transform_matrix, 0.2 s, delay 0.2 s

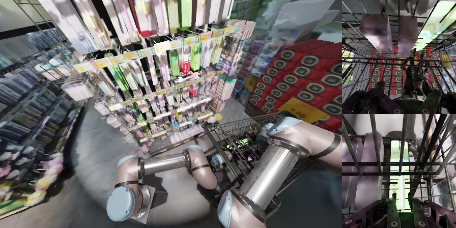R 665 -503 518, 4 20 -98, 84 52 14, 31. L 537 -441 621, 53 -84 -8, 84 54 0, 88. Camera 106 19 1564, 59 25 -77, 24 -96 -13
right matrix: -0.534 0.845 0.038 0.665 0.832 0.517 0.200 -0.503 0.149 0.139 -0.979 0.518; gripper: 0.031
left matrix: -0.048 0.844 0.535 0.537 0.068 0.537 -0.841 -0.441 -0.996 -0.004 -0.084 0.621; gripper: 0.088

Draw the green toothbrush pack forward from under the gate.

right matrix: -0.534 0.845 0.039 0.664 0.832 0.517 0.200 -0.502 0.149 0.139 -0.979 0.513; gripper: 0.032
left matrix: -0.048 0.843 0.535 0.537 0.068 0.537 -0.841 -0.441 -0.997 -0.004 -0.083 0.621
